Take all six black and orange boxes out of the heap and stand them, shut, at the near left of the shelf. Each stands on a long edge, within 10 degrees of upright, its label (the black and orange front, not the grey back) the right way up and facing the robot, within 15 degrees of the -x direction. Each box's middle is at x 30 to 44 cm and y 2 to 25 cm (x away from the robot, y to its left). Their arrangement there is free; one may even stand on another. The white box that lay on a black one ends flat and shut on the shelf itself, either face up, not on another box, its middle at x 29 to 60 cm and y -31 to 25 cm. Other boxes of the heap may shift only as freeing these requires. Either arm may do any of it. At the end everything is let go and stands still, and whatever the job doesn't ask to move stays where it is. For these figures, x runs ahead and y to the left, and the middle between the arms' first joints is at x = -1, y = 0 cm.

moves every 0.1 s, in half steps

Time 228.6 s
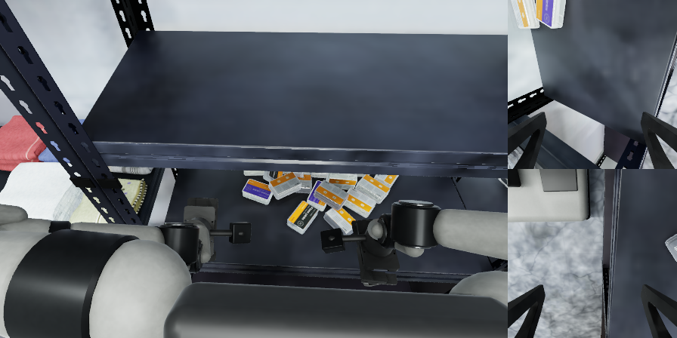C552 R561664312500600497506503600090e612564268 L471661336502582558497558418089e415571279

L505502504e501504504
R499502496 L517508513498504499500e502512515
R499502496 L538512527497510497500e505528528
L557522536493514494500e507544541
L575528543492514492500e515560552
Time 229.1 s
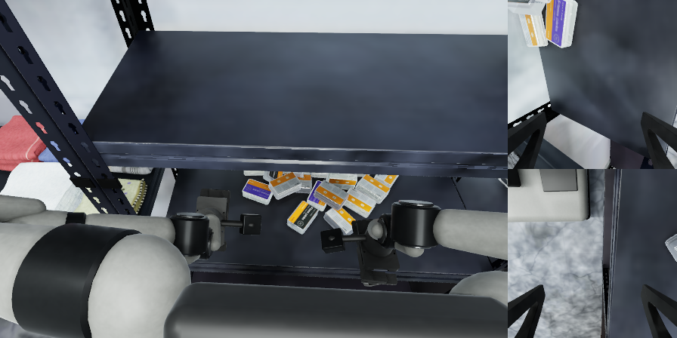C552 R561664312500600497506503600090e612564268 L480663343508582557492557419089e417577284

L595530548491514487500e521578560
L610528553490514485500e528592557
L616524554488510482500e535604553
L618518555487504478500e546614546
L616512554485498473500e553622535
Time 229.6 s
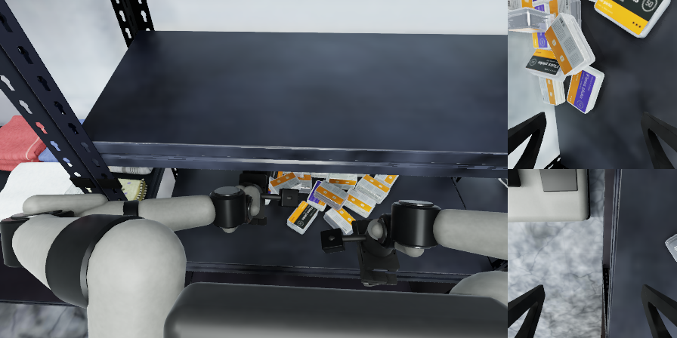C552 R561664312500600497506503600090e612564268 L507665361525582551495554416089e425601297

L603508555481492472500e561624521
L585506554479486469500e566622508
L565508549475482468500e569616496
L540518542471478469500e573606484
L522524535467474468500e573596476
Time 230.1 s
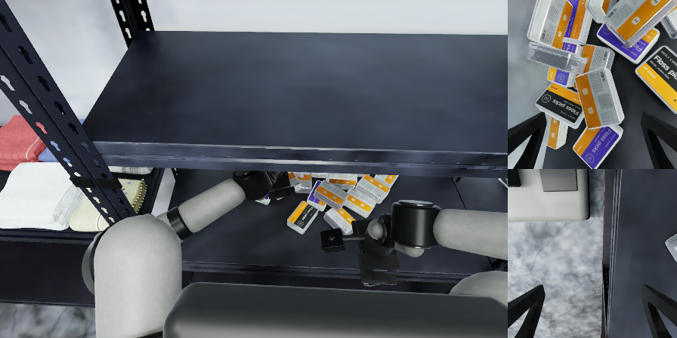C552 R561664312500600497506503600090e612564268 L521665377539582542521536409089e441629298

L505532526465474468500e570584471
L495540517467474470500e565570468
L488544505469476475500e556556470
L489542495473482478500e547544471
L491534495478486484500e537530479
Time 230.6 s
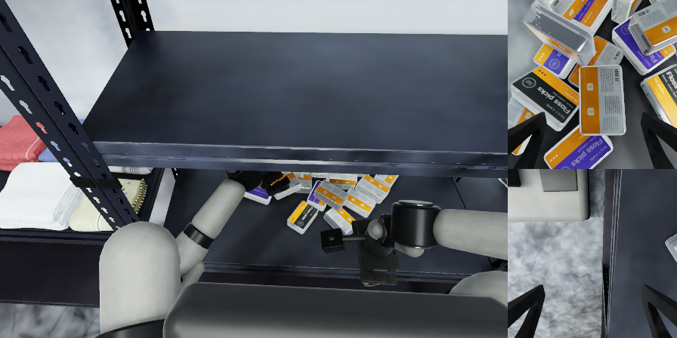C552 R561664312500600497506503600090e612564268 L517672382549581532544509411089e454643292

L497524495486492490500e524518488
L504510495493498494500e512508495
L504502495
hold
L503500497
L503502497
L503502497
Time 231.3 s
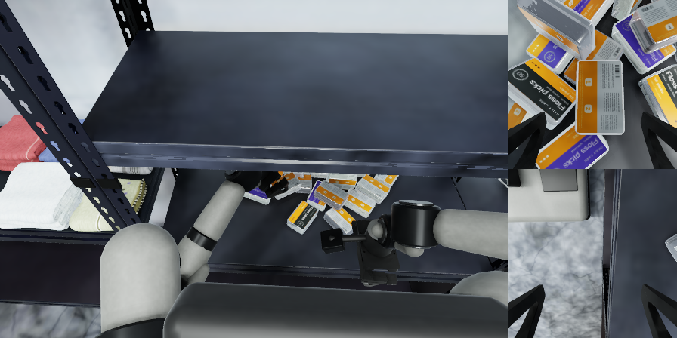C552 R561664312500600497506503600090e612564268 L517675381551581529548501412089e457646290

hold
hold
hold
hold
R499504502502504507500 L500506494500500500483
R501508504503506511500 L499514487500500500483
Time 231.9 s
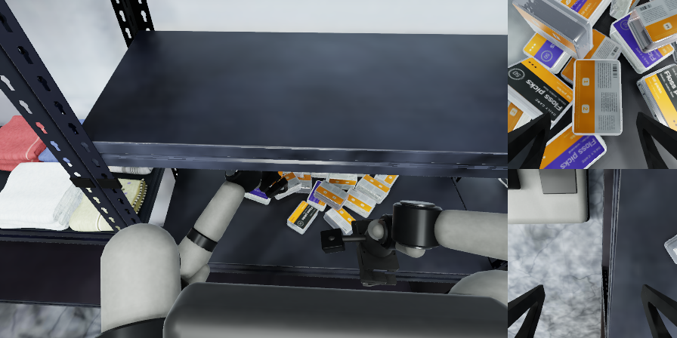C552 R561664312497600497506503600090e612564267 L517676380552581528548500412076e457646289

R503522505507516527500 L498530485500500500492
R504532509510522540500 L497540489
R518544509510532548500 L495542496
R519548515514536556500e505506472 L494540498
R515536552516538554500 L498530501
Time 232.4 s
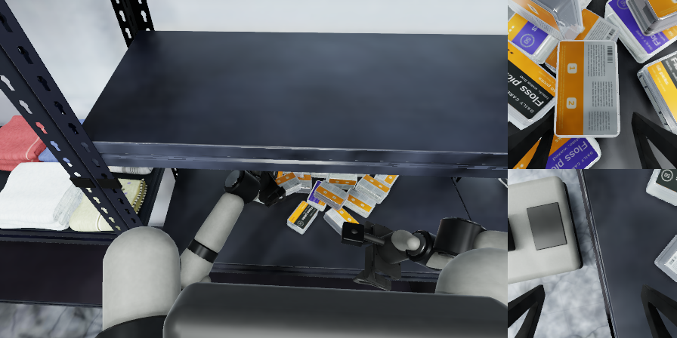C552 R561672318457589514528499596090e614566260 L517685378552581527547500412071e458649285

R512520586515536550500 L499520502
R500494622516528540500 L499510504502500501460
R489488624512522530500 L499504504502500501460
R484484612510518523500 L499502502499498502460
R486486598507514521500 L498502501499498502460
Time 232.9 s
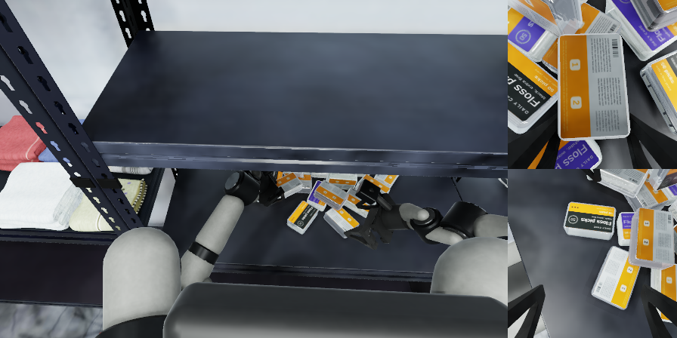C552 R562670347440571536550499587090e615574269 L517686378552581528547500412058e459649285

R491494564505510514500 L499486502502500501460
R491498539504506509500 L498472501
R492500514500502506500 L478440504500492500490
R497504503 L462412508502488501490
L419424517504474501490
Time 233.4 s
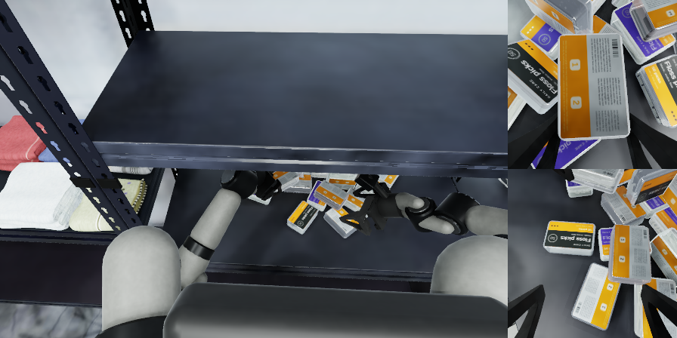C552 R561669354438567540553499584090e615578273 L512675378551580532554499416058e456648285

L375452524501460502490
L358508519499454504490
L373550509498458501490
L396574503498464499490
L415572506500470500490
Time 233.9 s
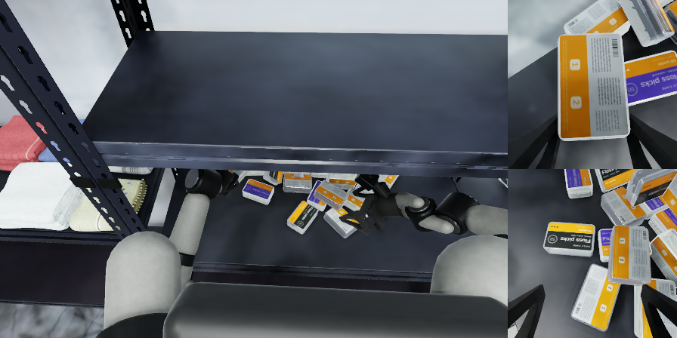C552 R561669354437567540553500585090e615578273 L478681384534581548581501441057e455652279

L451552505501480498490
L472532503499488498490
L493510504
L498498506
L501494504
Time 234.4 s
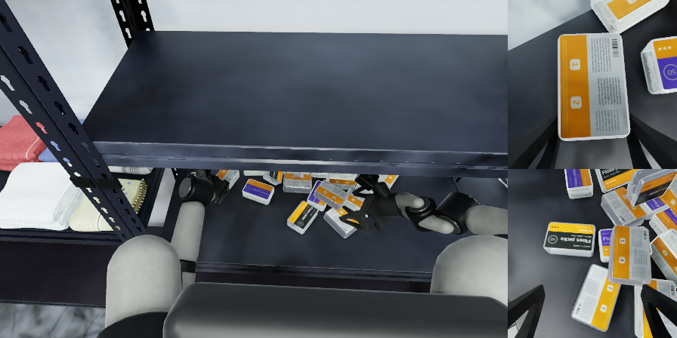C552 R561669354437567540553500585090e615578273 L473688383531582549585499448057e458654276

L501494504
L501494504
L501494504
L501494504
L501494504
L501496502
hold
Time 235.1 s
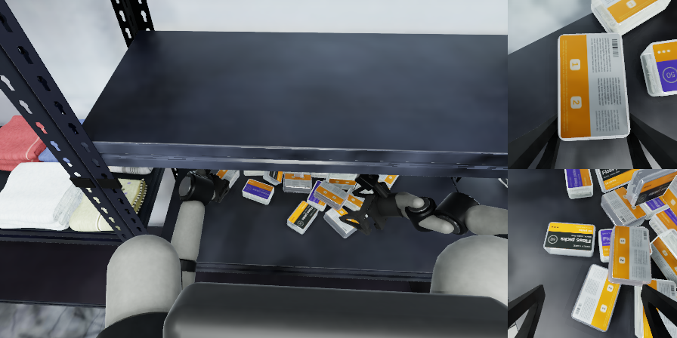C552 R561669354437567540553500585090e615578273 L473687384531581549585500448057e458654276

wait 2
Re512522485
Re525544469
R503516480e529554460
R508540463488500497500e526564457
R508544456487498494500e522566456
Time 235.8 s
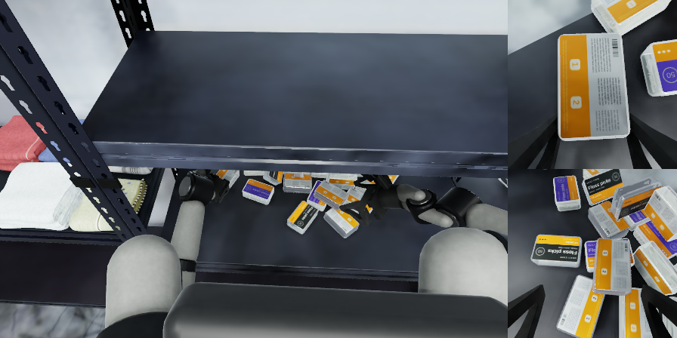C552 R562666360437564544556498583090e620588268 L473687384531581550585500448057e458654276

R496530455489496495500e519570451
R489522458491494495500e515580446
R483530448489492493500e508592440
R479536440488490492500e499606434
R476534437488490492500e493614428
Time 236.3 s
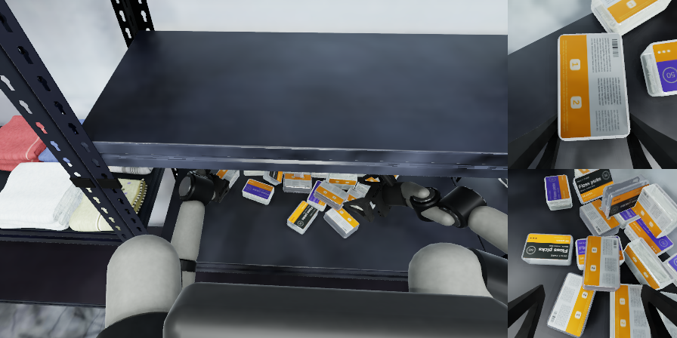C552 R565665362438563546557497582090e621600262 L473687384531581550585500448057e458654276

R474532437488490492500e483620427
R474534435488490492500e474618427
R481534439489492493500e468606433
R483530448491494495500e467580447
R485520457494494492500e478544465
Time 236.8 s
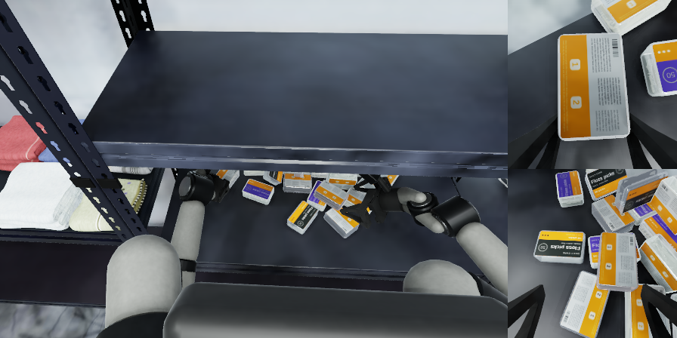C552 R562668359435563542556502583090e615621253 L473687384531581550585500448057e458654276

R493510465497496489500
R498510462495496486500
R500514461493496486500
R500514469496496491500
R503510480498498493500
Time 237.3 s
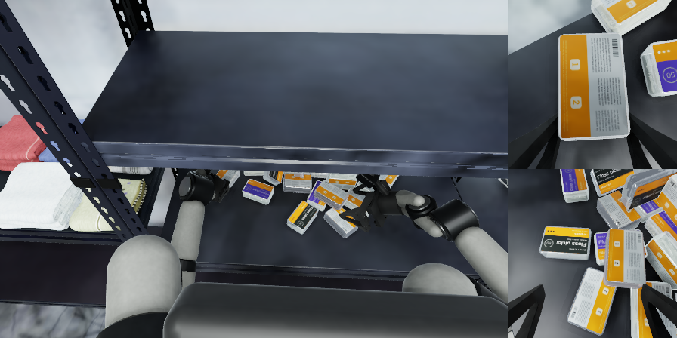C552 R561669356437566541554500584090e614623251 L473687384531581550585500448057e458654276

R501506488
R500500494
hold
hold
hold
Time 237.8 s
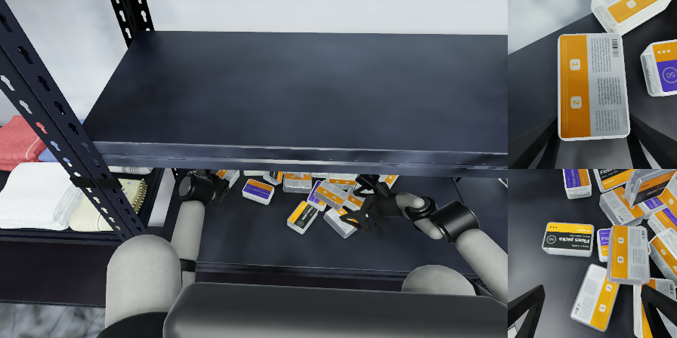C552 R561669354437567540554500584090e614623250 L473687384531581550585500448057e458654276

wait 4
R496502501501494496486 L498510499500502500490
R491504502502490492486 L498518499500504500490
R479506502505476481493 L497532497500506500490
R475504510508464471500 L495540495499506502490
R469502514510454463500 L496536493
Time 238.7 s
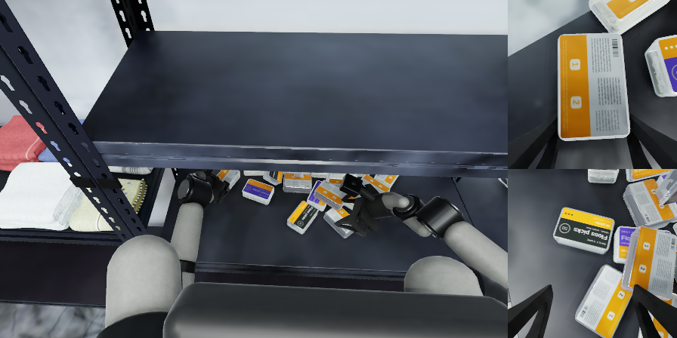C552 R556674352443577528535492594074e616618257 L473691385532581549583501444057e459654276

R467498522513450458500 L498530491
R465498524515448459500e488482567 L497514497
R456496523515446461500e480492565 L499506498
R459498522513446458500 L499506498
R454500523513446460500 L499506498
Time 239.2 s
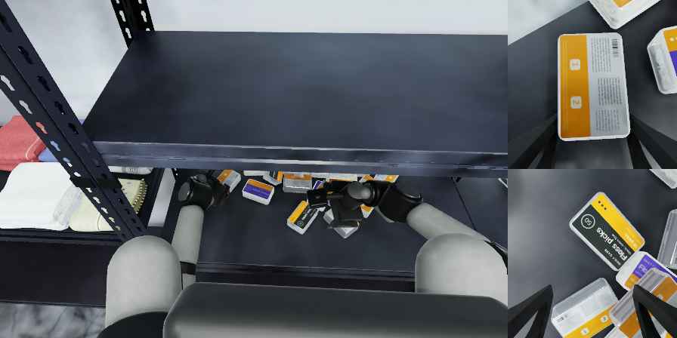C552 R548678353468594513482481597074e612615273 L473693384532581549583501444057e459654275

R451502520511446459500 L497506497
R452506518511446459500 L497506497
R450504517511446459500 L497506497
R452506516511446459500 L499506498
R455506515510452463500 L499506498
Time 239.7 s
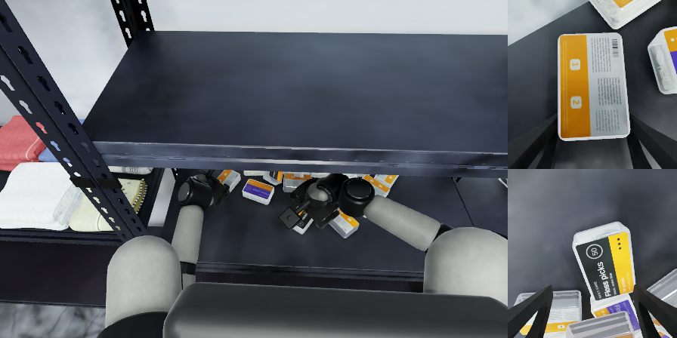C552 R537683355500599512435491575074e603616286 L473693384532581549583501444057e459654275

R461504514508458469500e463482554 L499504498
R472500511506470479500e474474543 L499504496
R484494514504480485500 L499504496
R492492514504490493500 L499504498
R494496507 L499504498
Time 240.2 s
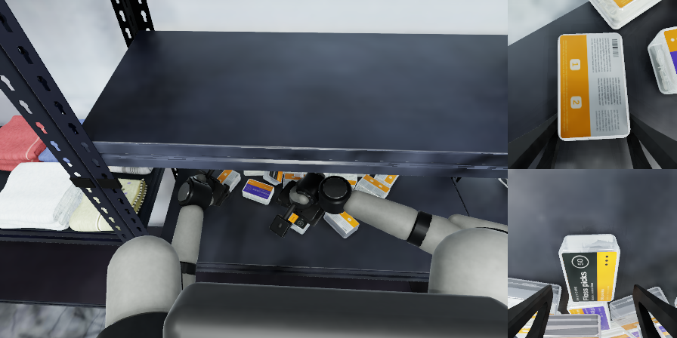C552 R533683357512598516422499562074e598614293 L473693384532581549583501444057e459654275

R496500501 L499504498
R496500501 L499504498
R496500501 L499504498
hold
L499504498
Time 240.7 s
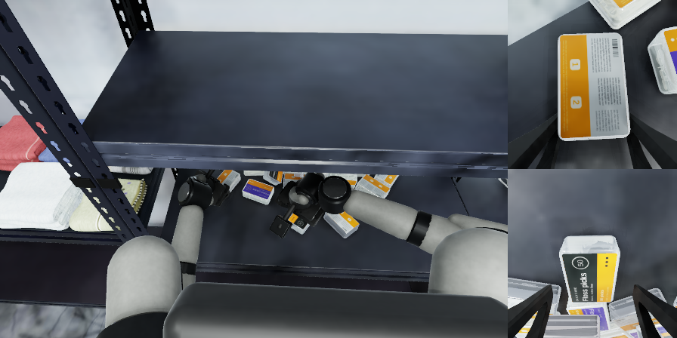C552 R533683357512598516421499561074e598614293 L473693384532581549583501444057e459654275

hold
hold
hold
R501514496 L501502498500500500514
R502526492 L501502498500500500513
R502542492 L499502498498500499512
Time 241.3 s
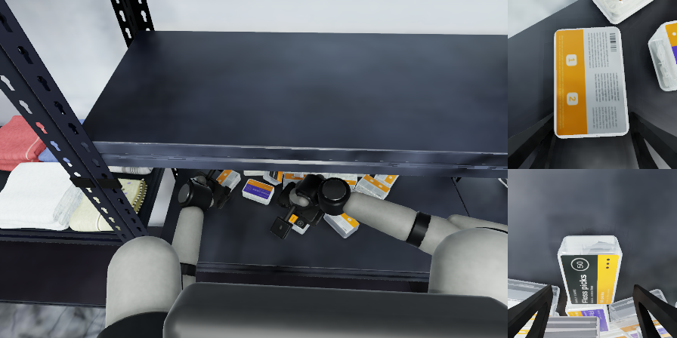C552 R533686357513598518421499561074e598614293 L473694384532581549583501444067e459655274

R500552494 L499496504
R496546491e491506504 L501480504
R494532492e492500506 L501464504
R498510499499500502460 L508430500505504497500
R499494510501504502460 L514396502509506496500
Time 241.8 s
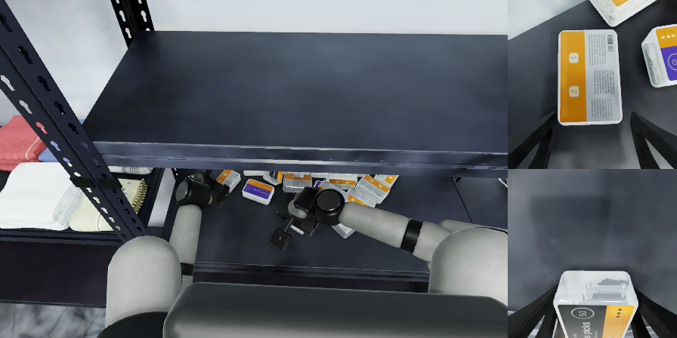C552 R533694355513598517420500560058e596616294 L472688382534581548583498445068e459655272

R498496506499502502460 L552404483532518482483
R499498502499502502460 L585430463550530468483
R499484502499502502460 L602470430549532457492
R499470502499502502460 L601480426545532458500
R498442506498508508490 L588458443547528463500
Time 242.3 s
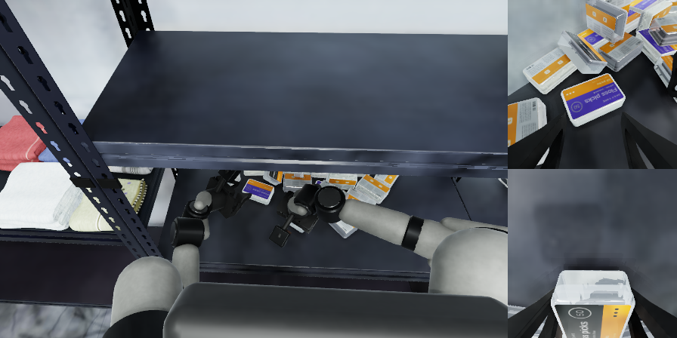C552 R532691355511598516420499560056e597615294 L495674371567543560565504424051e467660252

R500420508496516514490e522456502 L576454456544524466500
R500438516492532531490e524472494 L549468472532514475500
R497466520488544544490 L532484482519508484500
R495486517486550550490 L517490492508504492500
R489498501481546553490 L506488500
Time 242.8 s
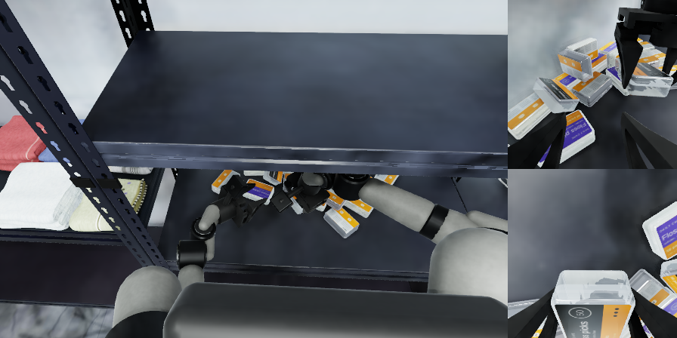C552 R530678362485598510443483580056e601612292 L504669365578521559558511419051e472660245

R483496502481544553490 L503488503
R489490509482548551490 L503488503
R489488511484548552490 L503488503
R486492507483546554490 L503488503
R486494505481546553490 L503490503
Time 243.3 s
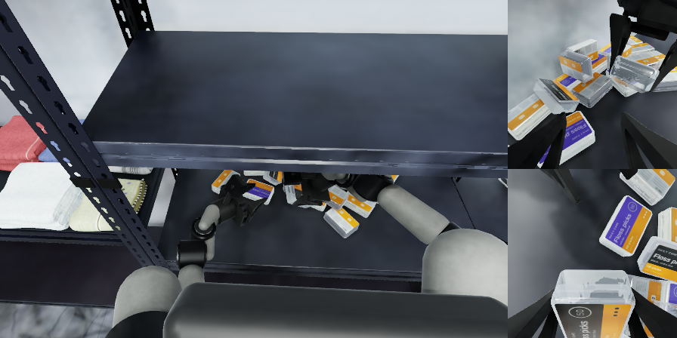C552 R526673366441579514495479598056e603623282 L504668365578520559558511420051e472660245

R486494507480546552490 L504492501
R483490510481546553490 L502494501
R479488509483544554490
R477488508483544554490 Le489500501
R481488509481546555490 Le487500501
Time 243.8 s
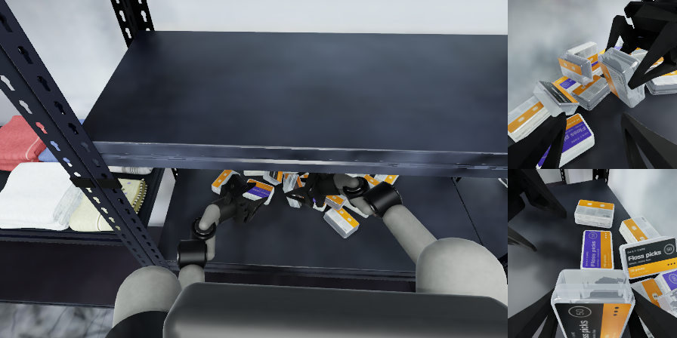C552 R524669371420549535540501591056e597638271 L504668365578519559559510420051e472660245

R481486509481546555490
R480484511483544555490
R480484511483544555490
R484484514483546555490
R484484512484540550490
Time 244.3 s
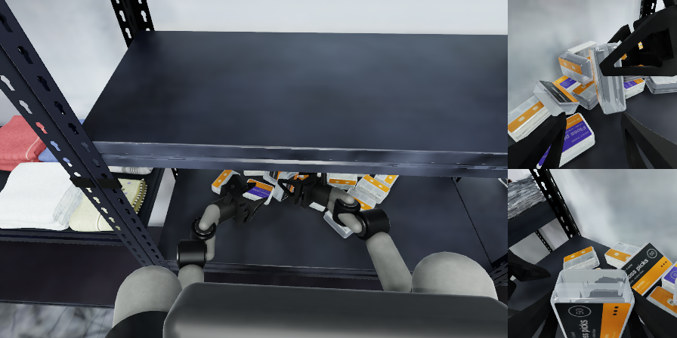C552 R520665375424518563564537567056e580653260 L504668365578519559558511420051e471660245

R487484509488534542490
R494486507492526531490
R498488506496518522490
R499492502499508512490
R500494500500504506490
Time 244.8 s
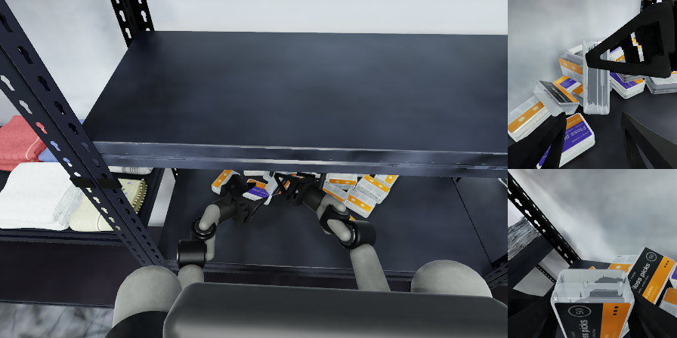C552 R519663377433508573565553554056e568658255 L504668365578519559558511420051e471660245

hold
hold
hold
hold
hold
hold
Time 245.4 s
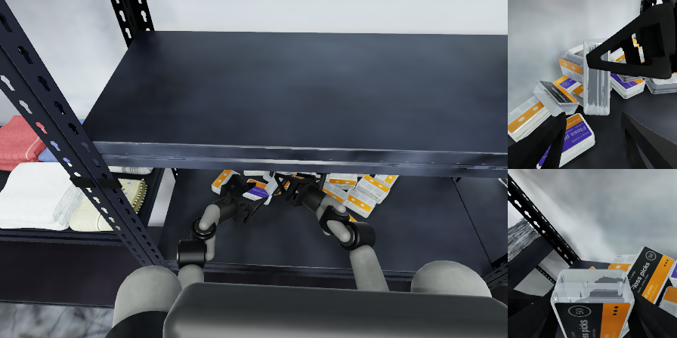C552 R519663377433508574565554553056e567658255 L504668365578519559558511420051e471660245

R500496500
hold
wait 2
L509510505
L518522509
L530526519498498501500
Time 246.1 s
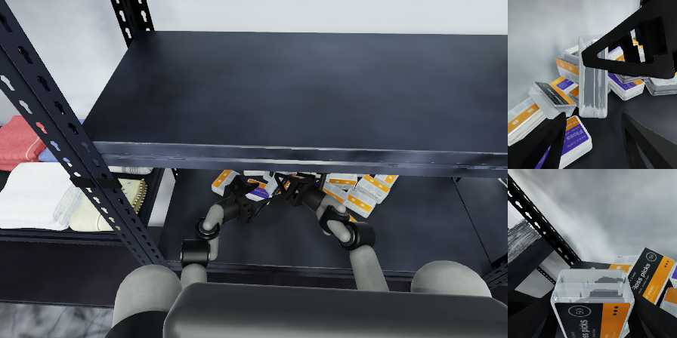C552 R519663377433507574565554553056e567658255 L507670366579519559558510419051e471660246

L536522528
L533508530
L524504527
L510504515502500501460
L504502507500500500460
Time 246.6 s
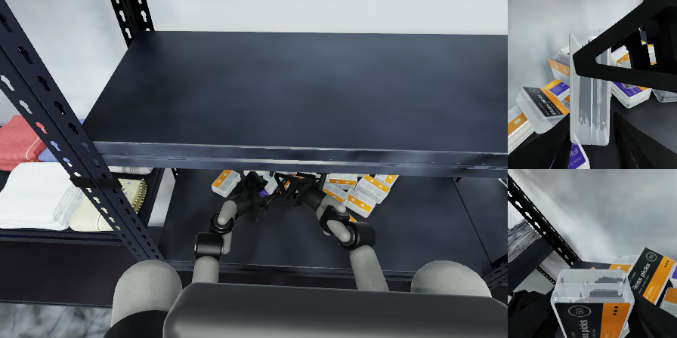C552 R519663377433507574565554553056e567658255 L514672371578519559558510419033e472660251

L499502504500498500463
L498502499500500500472
L500502500500500500472
L500502500500500500472
R500500500500500500524
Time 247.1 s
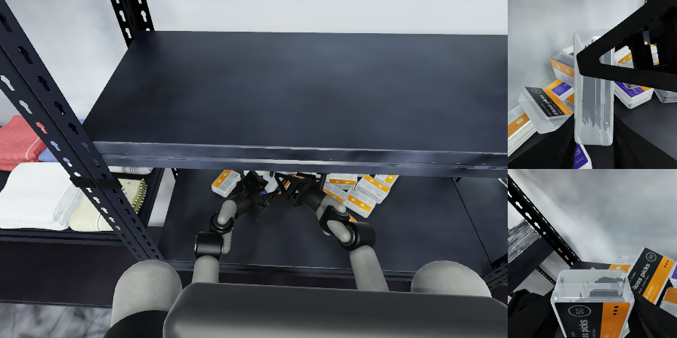C552 R519663377433507574565554553057e567658255 L514672371578519560559510420029e472660251

R500500500500500500524
R500500500500498500521
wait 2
R499504498
hold
R507502489
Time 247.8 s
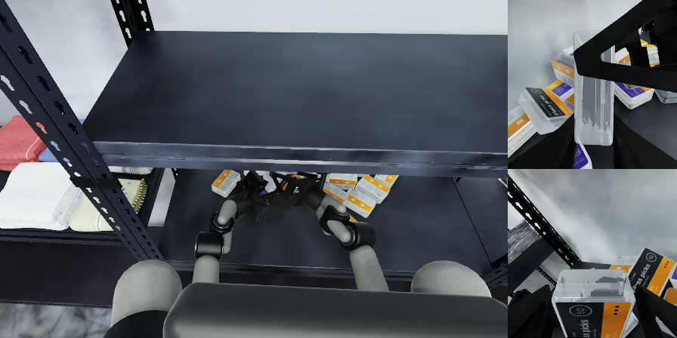C552 R519662377433507574565554553078e568658254 L514672372578519560559511420029e472660251

R515500481
R533498461 L497502497496502505490
R542504445 L494502492495506511490
R534510451 L489502480491514525490
R518512463 L483500472488522536490
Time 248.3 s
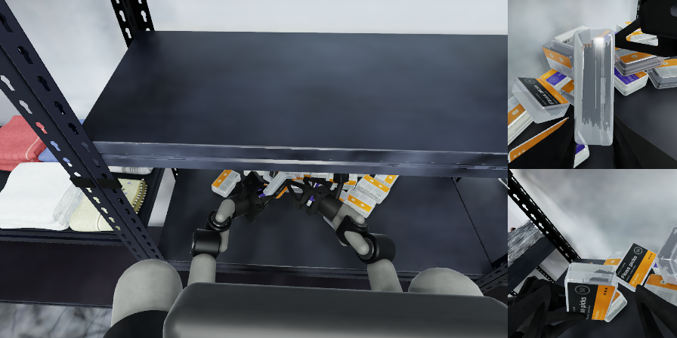C552 R528661370434506575566553553078e571657246 L512674369578528556555511417029e470660251

R505504481 L476500467485528548490
R501502490e518494495 L476500460483532554490
R497504495e519494499 L474498458483534555490
L472500459481534555490
L470502459480532557490
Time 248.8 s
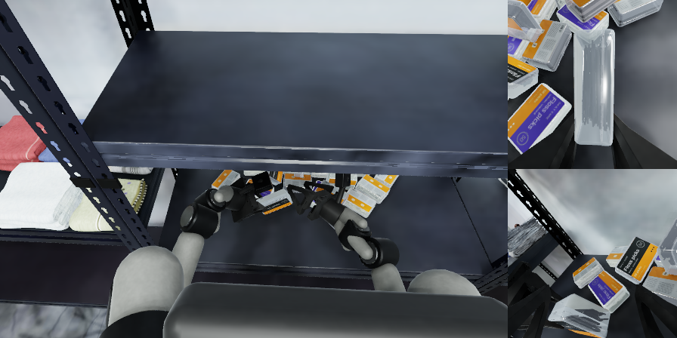C552 R528662366433507574564554554078e573656244 L506677358564573523521512403029e447653261

L467500460482532557490
L458512466484530552490e405416576
L447524473487526546490e415412568
Re516494502 L447542488492514529490
Re518494503 L457552497495502511490
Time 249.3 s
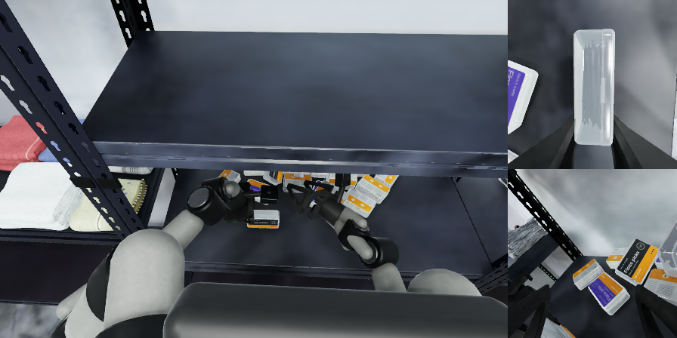C552 R528661367433506574565554554078e574656244 L497682352538593504497505400029e430638275

L476544498e485488496
L492532492e485484502
L497514495500500500514
L495502503502500501514
L496502499500500500512
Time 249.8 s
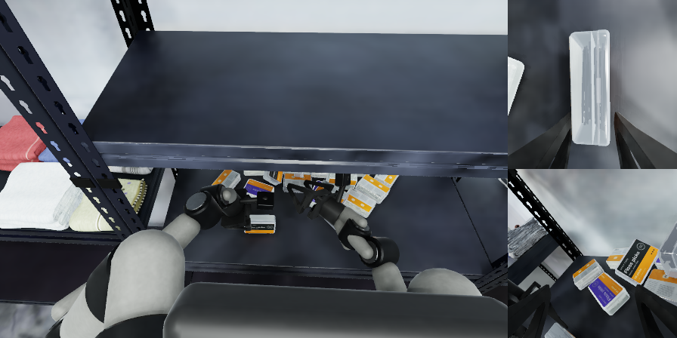C552 R528661367433506574565554554078e575656244 L496687351538592503498504400038e429637274

L496502499
L496502499
L496502499
L496502499
hold
